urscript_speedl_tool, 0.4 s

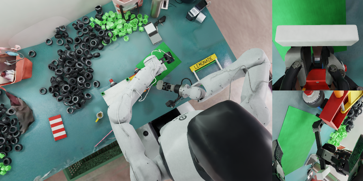R 161 1153 83, -75 62 22, -62 -78 7, 110. L 139 1168 192, 20 97 10, 50 -2 -86, 12. Camera 1265, 0 100 4, 100 0 0

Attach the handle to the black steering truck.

speedl(in_tool([0.000, 0.000, 0.000, 0.00, 0.00, 0.00]), a=5) # right
rq_move(22) # right
speedl(in_tool([-0.015, 0.000, -0.023, 0.01, 0.34, 0.01]), a=5) # left
rq_move(255) # left
